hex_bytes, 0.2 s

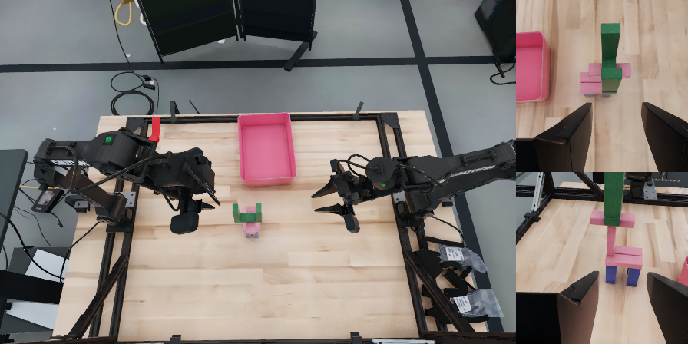R 144 804 284, -87 47 -12, -13 0 99, 33. L -117 703 259, 55 83 0, 1 -1 -100, 33. Camera 1036, -1 91 42, 100 1 0

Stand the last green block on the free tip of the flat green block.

80080080080080080098B7F67F873C800800800987
